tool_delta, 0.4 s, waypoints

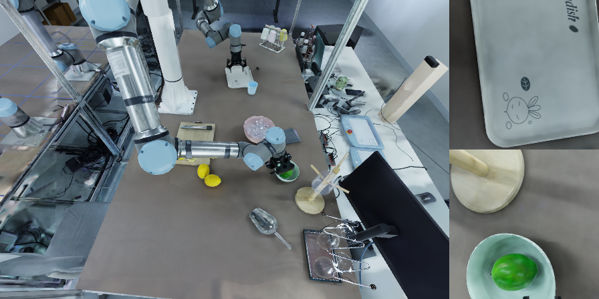R 295 898 528, 29 95 8, -92 30 -25, 25. L 100 877 1368, 9 100 1, 100 -9 -1, 88. Camera 1008, 0 81 58, 100 -1 0

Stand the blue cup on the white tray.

R500500500500500500501 L394620544511499509501
